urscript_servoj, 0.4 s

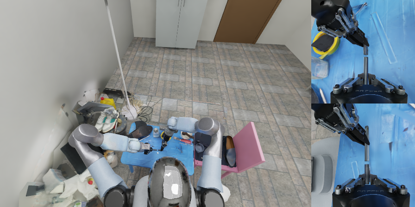R joints -137 -77 67 78 84 -24 -52, 382 -13 52, -43 28 -86, 89 -4 -45, 12. L joints 130 49 -63 -119 -57 17 -1, 381 67 53, 23 -43 -88, -96 5 -27, 11. Camera -46 48 1253, 62 0 -79, 2 -100 2
servoj([-2.3853, -1.3506, 1.1639, 1.3647, 1.4655, -0.4268, -0.9092]) # right
rq_move(226) # right
servoj([2.2775, 0.8638, -1.0947, -2.0744, -0.9948, 0.3007, -0.0170]) # left
rq_move(228) # left

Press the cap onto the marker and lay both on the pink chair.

servoj([-2.3961, -1.3779, 1.1807, 1.3457, 1.4801, -0.4437, -0.9030]) # right
rq_move(255) # right
servoj([2.2782, 0.8633, -1.0944, -2.0734, -0.9943, 0.2979, -0.0163]) # left
rq_move(255) # left
